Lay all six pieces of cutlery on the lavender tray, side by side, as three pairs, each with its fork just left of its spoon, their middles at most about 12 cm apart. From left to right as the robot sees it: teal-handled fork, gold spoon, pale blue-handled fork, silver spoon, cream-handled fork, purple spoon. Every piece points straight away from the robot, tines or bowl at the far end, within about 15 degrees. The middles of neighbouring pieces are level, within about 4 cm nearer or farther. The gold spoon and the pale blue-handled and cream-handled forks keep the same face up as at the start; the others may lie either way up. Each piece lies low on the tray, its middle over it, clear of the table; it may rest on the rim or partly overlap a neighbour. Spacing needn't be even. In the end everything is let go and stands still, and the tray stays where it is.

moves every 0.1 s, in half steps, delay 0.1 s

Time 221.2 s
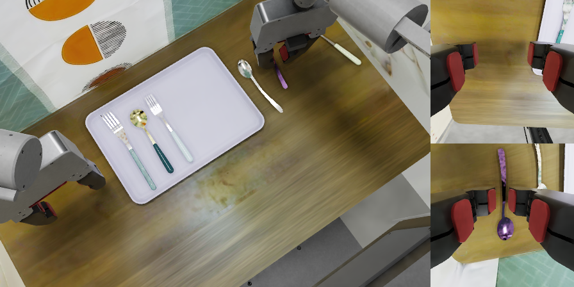C576 R541750370496600507405499470045e576616308 L424731279500600500583500556106e423606212

hold
hold
R500500500500500500513
hold
R500500500500500500508
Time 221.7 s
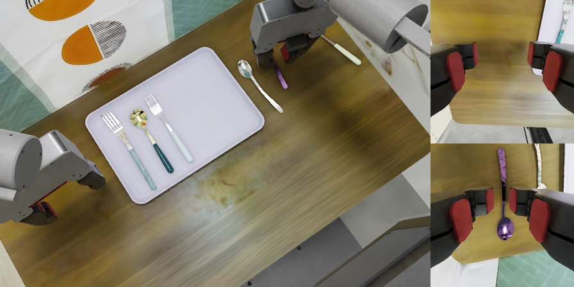C576 R541750370496600507405499470045e576616308 L424731279500600500583500556106e423606212

R500500500500500500506
hold
R500500500500500500510
R500500500500500500507
hold
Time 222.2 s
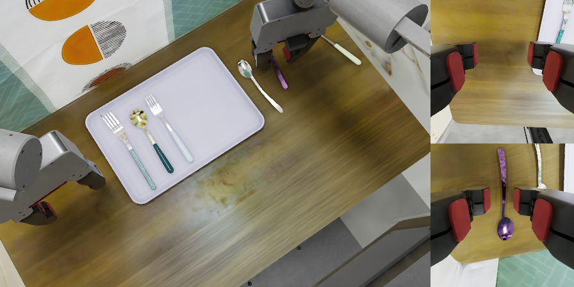C576 R541750370496600507405499470045e576616308 L424731279500600500583500556106e423606212

R500500500500500500511
hold
R497498498
R494498498500500500513
R497500498
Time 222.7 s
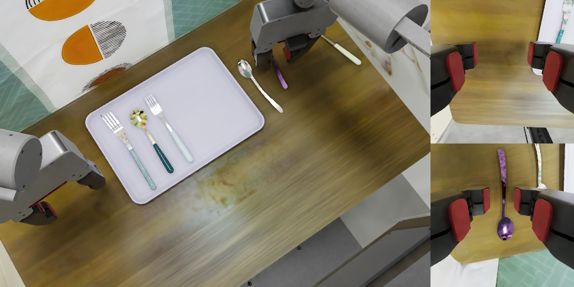C576 R541750370496600507405498470052e576616308 L424731279500600500583500556106e423606212

R498504499
R498506499500500500515
R500506500
R500504500500500500506
R500506500500500500508
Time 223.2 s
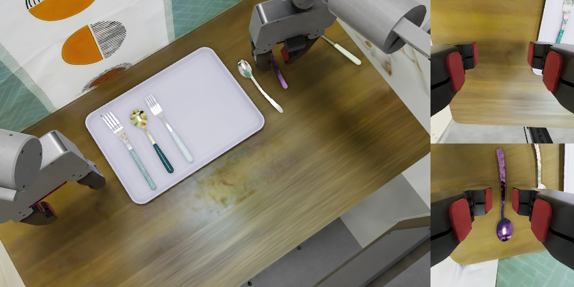C576 R541751370496600507405499470052e576617308 L424731279500600500583500556106e423606212

R500506500
R500504500500500500510
R500504500
R500504500
R500504500500500500511
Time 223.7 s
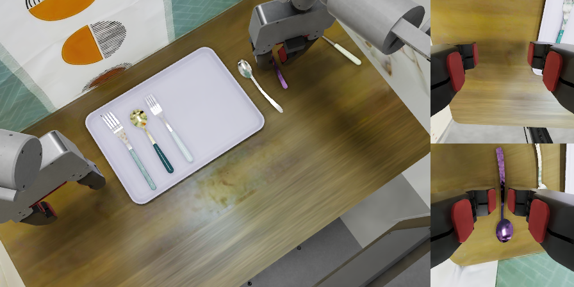C576 R541752370496600507405498470045e576617308 L424731279500600500583500556106e423606212

R500504500
R500504500
R500504500500500500516
R500504500
R500504500
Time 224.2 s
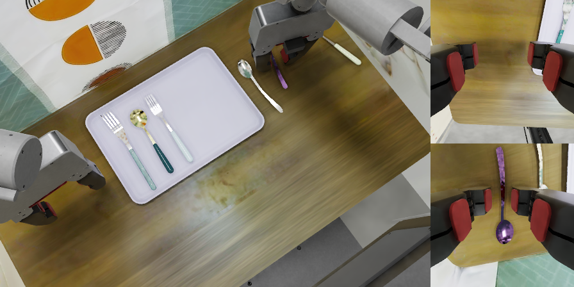C576 R541753370496600507405498470044e576618308 L424731279500600500583500556106e423606212

R500502500500500500514
R500502500
R500502500500500500506
hold
hold
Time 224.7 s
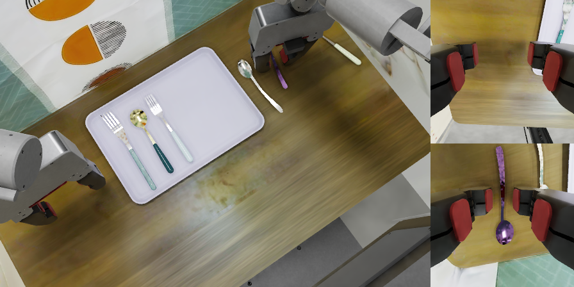C576 R541754370496600507404498470050e576618309 L424731279500600500583500556106e423606212

hold
hold
hold
hold
hold
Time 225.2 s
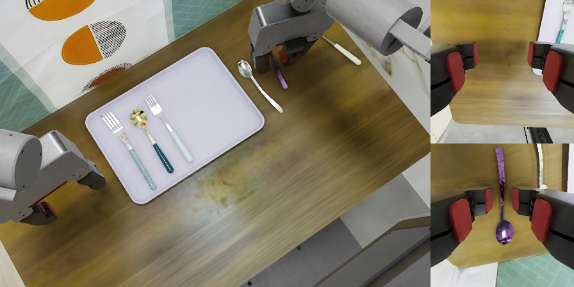C576 R541754370496600507404498470050e576618309 L424731279500600500583500556106e423606212

hold
hold
hold
hold
hold
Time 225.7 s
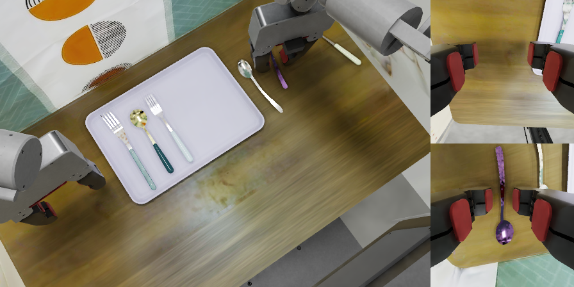C576 R541754370496600507404498470050e576618309 L424731279500600500583500556106e423606212

hold
hold
hold
hold
R499500502
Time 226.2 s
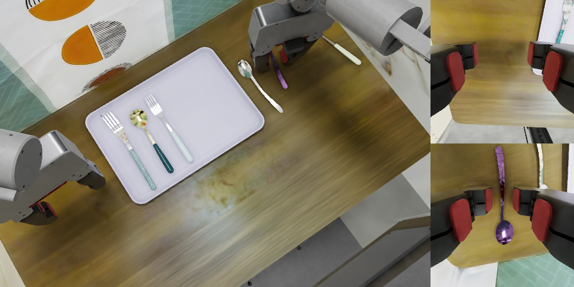C576 R541754370496600507404498470050e576618309 L424731279500600500583500556106e423606212

R500502500501500498496
R500502500501500498492
R500502500
R500502500500500500495
R500502500500500500494
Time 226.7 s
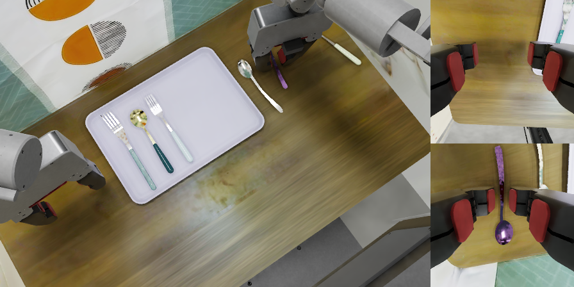C576 R540754370497600507405499470039e576618308 L424731279500600500583500556106e423606212

R500502500500500500495
R500502500
R500502500
R500504500500500500492
R500504500500500500492
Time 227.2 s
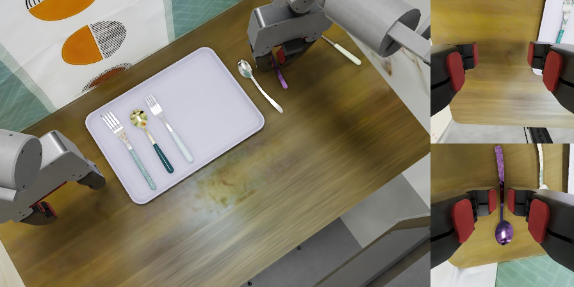C576 R540754370497600507405499470022e576619308 L424731279500600500583500556106e423606212

R500504500500500500511
hold
hold
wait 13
R500500500500502500496
hold
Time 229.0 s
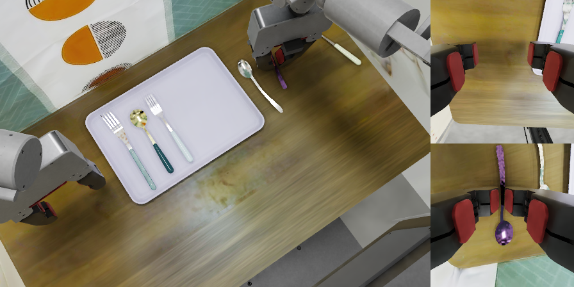C576 R540755370496600507405499470020e575619308 L424731279500600500583500556106e423606212

hold
R500502500
hold
hold
R500500500500500500511
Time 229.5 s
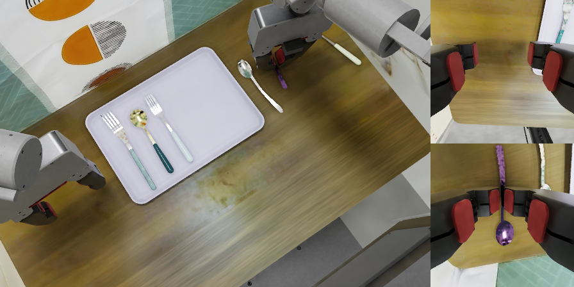C576 R541755370497600507404499471015e575619308 L424731279500600500583500556106e423606212

hold
hold
R500500500500500500511
hold
hold
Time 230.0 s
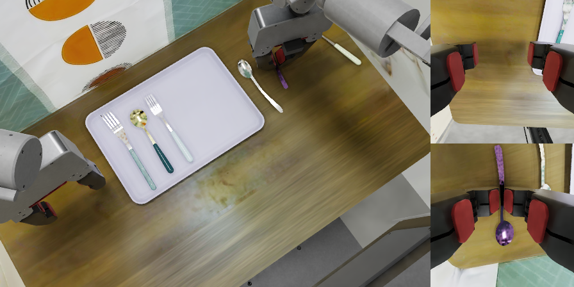C576 R541755370497600507404499471016e575619308 L424731279500600500583500556106e423606212

hold
hold
R500502500500500500507
R500502500500500500511
hold
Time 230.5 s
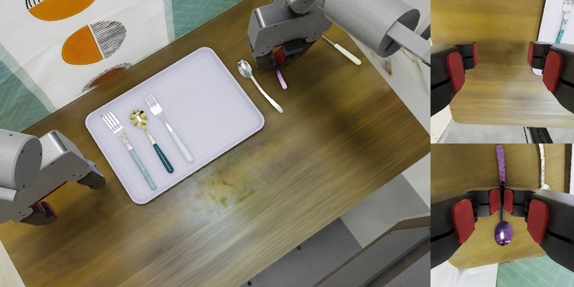C576 R540755370497600507404499471015e575619308 L424731279500600500583500556106e423606212

hold
hold
hold
hold
hold
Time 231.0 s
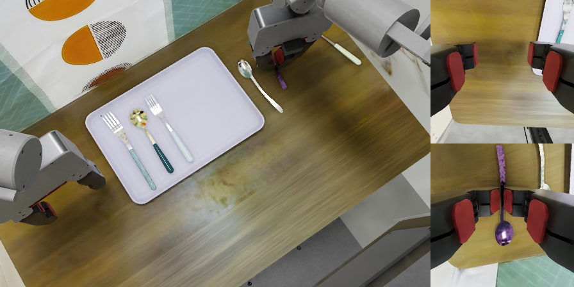C576 R540755370496600507404499471013e575619308 L424731279500600500583500556106e423606212

hold
hold
hold
R503500499
hold
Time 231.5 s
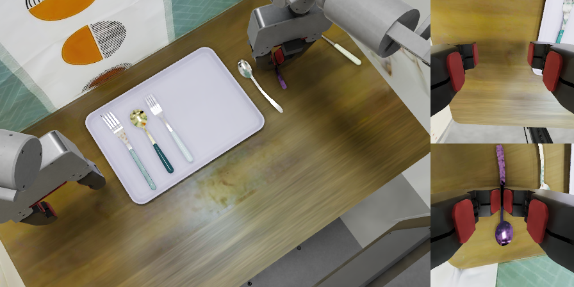C576 R540755370496600507404499471015e575619308 L424731279500600500583500556106e423606212

hold
hold
R500502500
hold
hold
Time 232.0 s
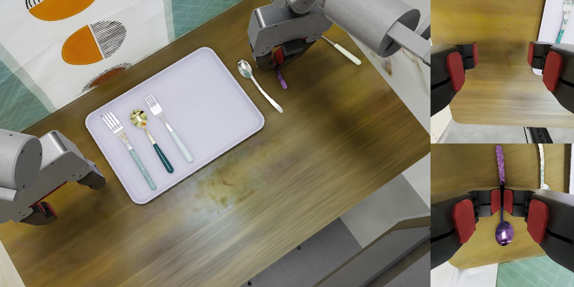C576 R540755370496600507404499471015e575619308 L424731279500600500583500556106e423606212

hold
hold
hold
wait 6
R501498498
R501496498
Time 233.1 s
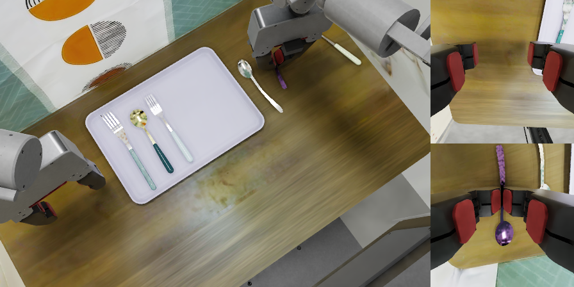C576 R540755370496600507404499471014e575619308 L424731279500600500583500556106e423606212

R500496500
R500496500
R500496500
R500496500
hold
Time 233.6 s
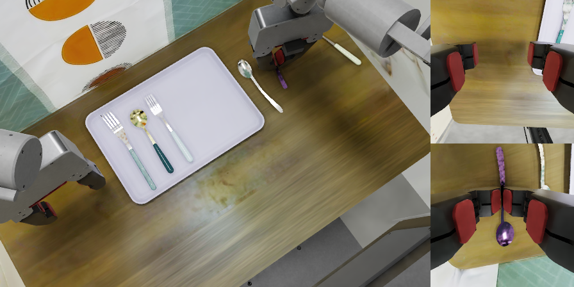C576 R541755370497600507404499471014e576619308 L424731279500600500583500556106e423606212

Re505492506
Re505494506
hold
hold
hold
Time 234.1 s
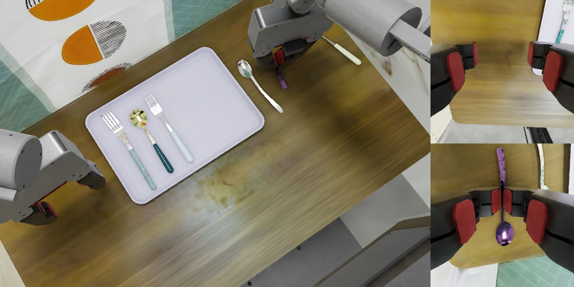C576 R541754370497600507404499471014e576618309 L424731279500600500583500556106e423606212

hold
hold
hold
hold
R500494500499498502519
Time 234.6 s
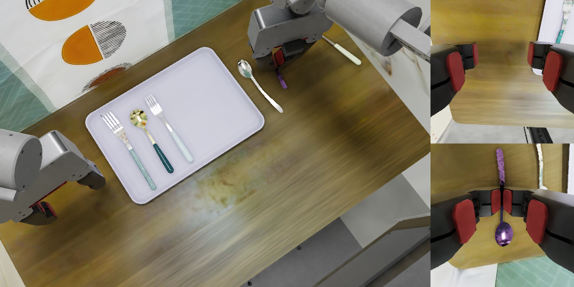C576 R541754369497600507405499470014e576618309 L424731279500600500583500556106e423606212

R500490500499500502519
R500494500500500500522
R500498500500500500533
hold
R500500500500500500509
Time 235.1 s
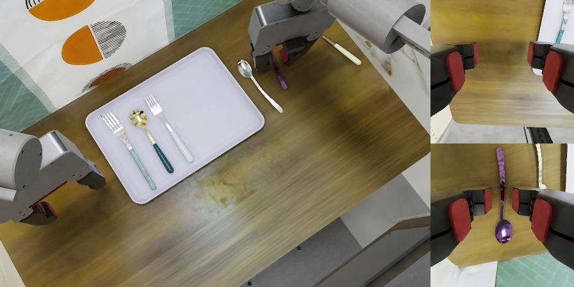C576 R540753370496600507405498470051e576617309 L424731279500600500583500556106e423606212

hold
R500500500500500500506
R501500498500500500508
hold
R500500500500500500510
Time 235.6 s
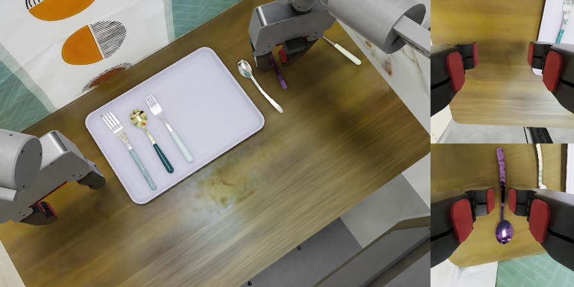C576 R541753370496600507405498470046e577617309 L424731279500600500583500556106e423606212

R500500500500500500506
hold
R500500500500500500513
hold
hold
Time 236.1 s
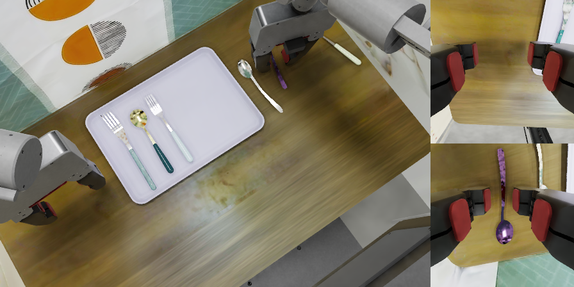C576 R541753370496600507405498470044e577617309 L424731279500600500583500556106e423606212

R500500500500500500516
hold
R500500500500500500505
R500500500500500500513
hold
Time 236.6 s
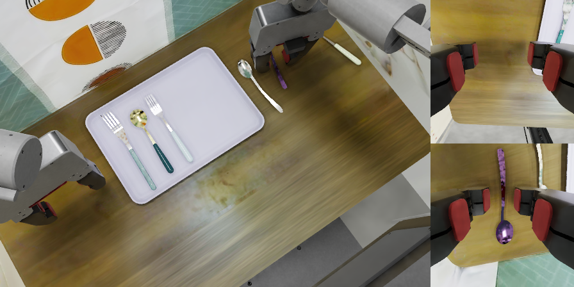C576 R541753370496600507405498470049e577617309 L424731279500600500583500556106e423606212

R500500500500500500508
R500500500500500500505
hold
R500500500500500500513
hold
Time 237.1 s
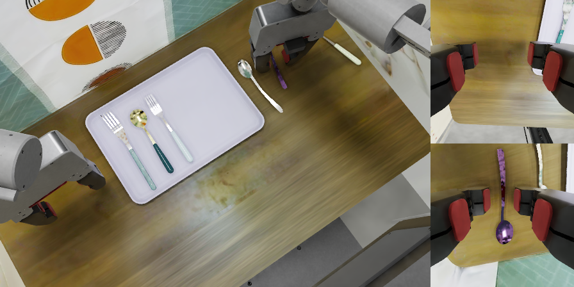C576 R541753370496600507405498470055e577617309 L424731279500600500583500556106e423606212

hold
R500500500500500500513
hold
hold
R500500500500500500515
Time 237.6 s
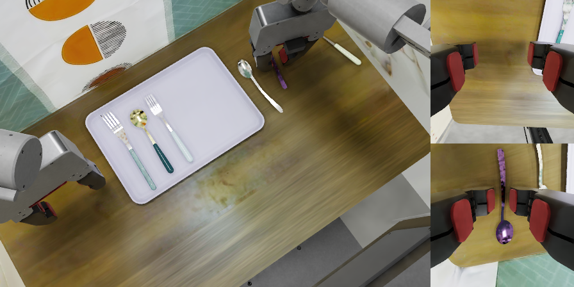C576 R541753370496600507405498470047e577617309 L424731279500600500583500556106e423606212

hold
R500500500500500500505
R500500500500500500508
hold
R500500500500500500510
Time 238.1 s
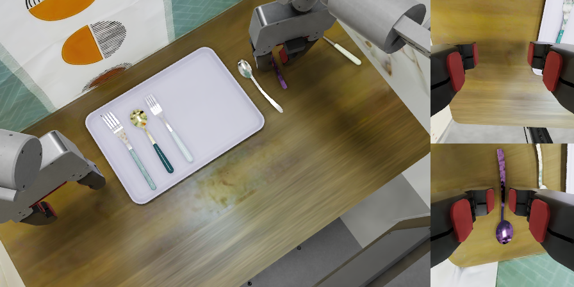C576 R541753370496600507405498470045e577616309 L424731279500600500583500556106e423606212

hold
hold
R500500500500500500511
hold
hold
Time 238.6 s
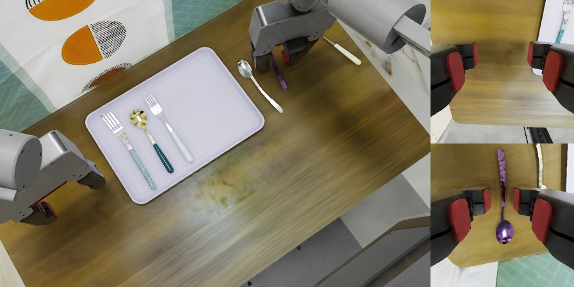C576 R541753370496600507405498470044e577616309 L424731279500600500583500556106e423606212

R500500500500500500513
hold
hold
R500500500500500500515
hold
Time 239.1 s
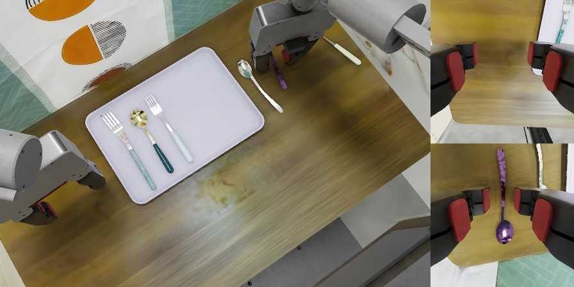C576 R541753370496600507405498470050e577616309 L424731279500600500583500556106e423606212

R500500500500500500506
R500500500500500500509
hold
R500500500500500500511
hold
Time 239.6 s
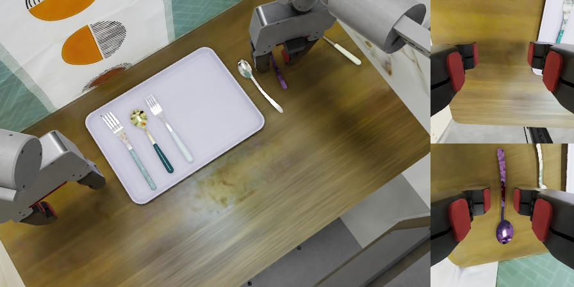C576 R541753370496600507405498470055e577616309 L424731279500600500583500556106e423606212

hold
R500500500500500500511
hold
hold
R500500500500500500516
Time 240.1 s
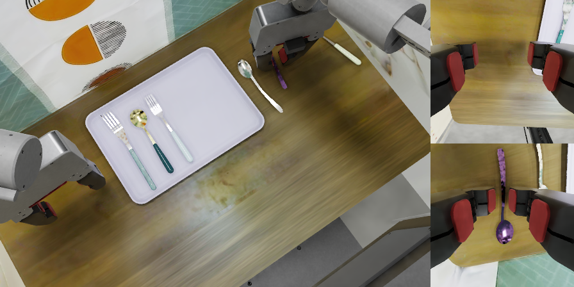C576 R541753370496600507405498470046e577616309 L424731279500600500583500556106e423606212

hold
R500500500500500500506
R500500500500500500512
hold
R500500500500500500508
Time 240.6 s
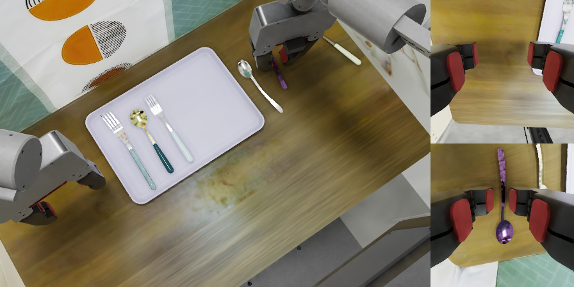C576 R541753370496600507405498470046e577616309 L424731279500600500583500556106e423606212

R500500500500500500505
hold
R500500500500500500511
hold
hold
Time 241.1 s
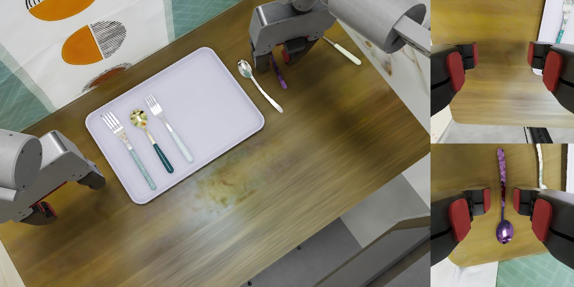C576 R541753370496600507405498470044e577616309 L424731279500600500583500556106e423606212

R500500500500500500512
hold
hold
R500500500500500500516
hold
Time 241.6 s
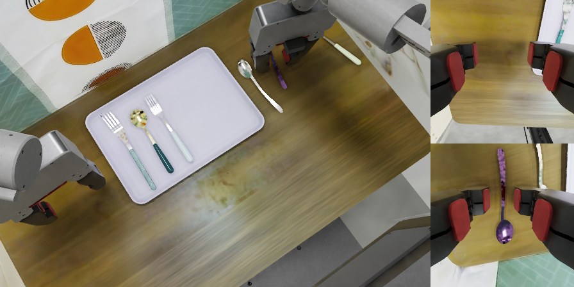C576 R541753370496600507404498470051e577616309 L424731279500600500583500556106e423606212

R500490500500500500506
R500480500500500500513
R498488499
R500502500500500500509
R500506500
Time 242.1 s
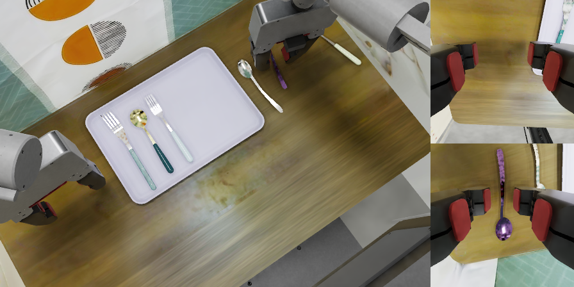C576 R541751370496600507405498470054e577615308 L424731279500600500583500556106e423606212

R500506500
R500506500500500500513
R500506500
R501504498
R500504500500500500513
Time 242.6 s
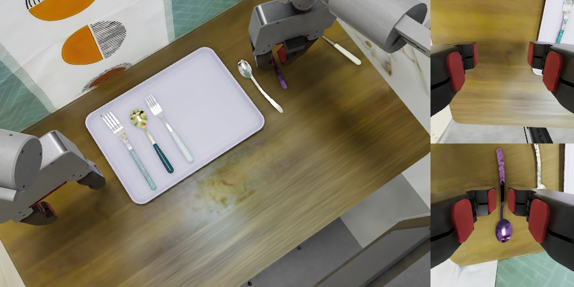C576 R541752370496600507405498470045e577616309 L424731279500600500583500556106e423606212

R500504500
R500506500
R500506500500500500512
hold
R500502500500500500507
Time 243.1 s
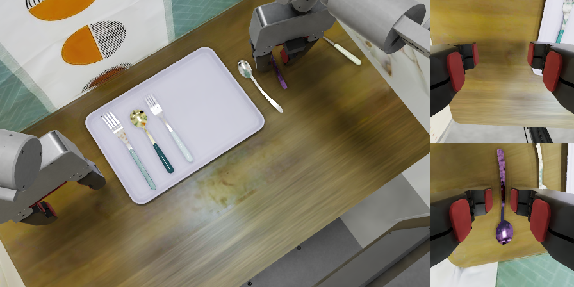C576 R541753370496600507405498470045e577617309 L424731279500600500583500556106e423606212

R500504500500500500511
hold
R500502500500500500511
hold
hold
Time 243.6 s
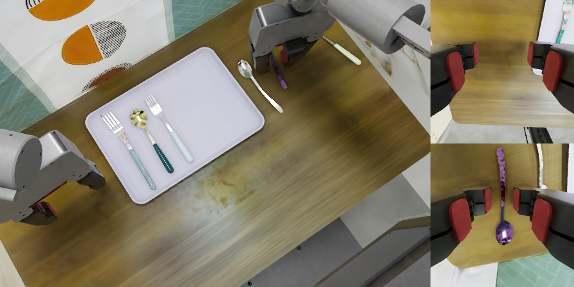C576 R541754370496600507405498470048e576617309 L424731279500600500583500556106e423606212

R500502500500500500510
hold
hold
hold
hold
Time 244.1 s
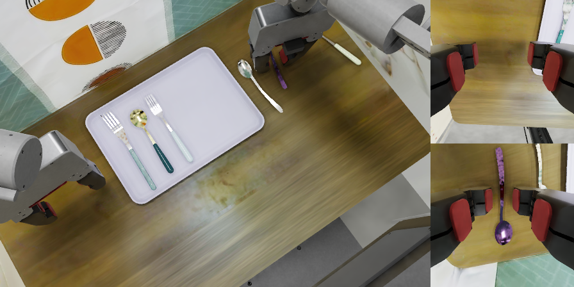C576 R540754370496600507405498470050e576617309 L424731279500600500583500556106e423606212

hold
hold
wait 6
R500500500501500498496
R500502500
hold
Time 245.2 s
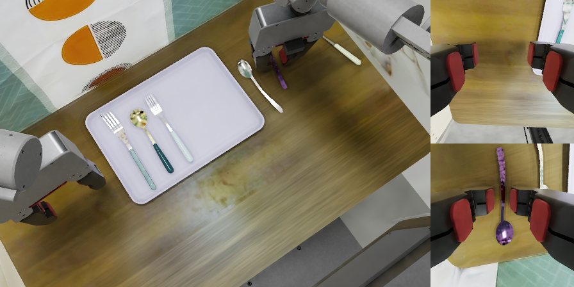C576 R541754370496600507404498471044e576617309 L424731279500600500583500556106e423606212

R499502502500500500495
R499502502500500500494
R499502502500500500495
hold
R500502500
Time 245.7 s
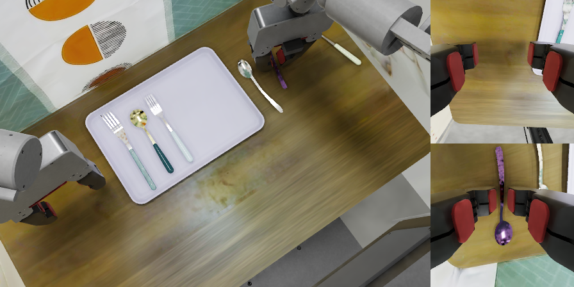C576 R540754370496600507405499470034e576618309 L424731279500600500583500556106e423606212

R500502500500500500493
R500502500500500500493
hold
hold
hold
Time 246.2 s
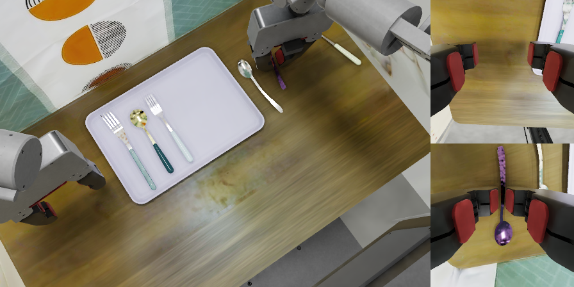C576 R540755370496600507405499470025e576618309 L424731279500600500583500556106e423606212

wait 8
R500500500
R500500500501500498492
R502502501501500498492
R502504501500500500507
R500504500500500500494
R500504500500500500494
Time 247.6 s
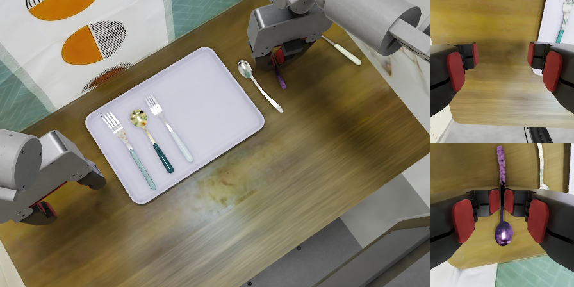C576 R540755370497600507404499470012e576618309 L424731279500600500583500556106e423606212

R500506500
R500504500
hold
R500504500500500500496
R500504500500500500494
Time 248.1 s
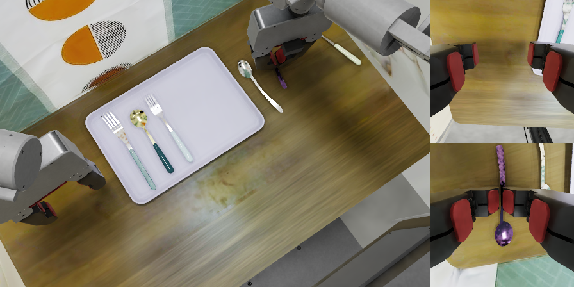C576 R540755370497600507405499470004e576618309 L424731279500600500583500556106e423606212

hold
hold
hold
hold
hold
R502502501
R500500500
R500500500
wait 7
R500504500
R500506500
R499504502
R500504500
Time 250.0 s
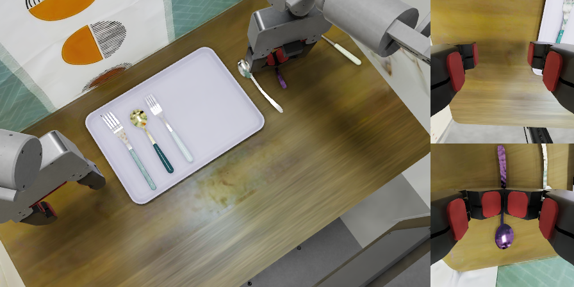C576 R541757370497600507405499470001e576619310 L424731279500600500583500556106e423606212

hold
hold
R500502500
R500504500
R500504500
hold
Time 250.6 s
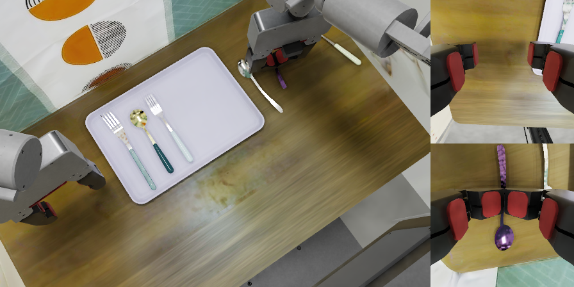C576 R541758370497600507405499470001e576620310 L424731279500600500583500556106e423606212

R500502500
R500504500
hold
R500500500
hold
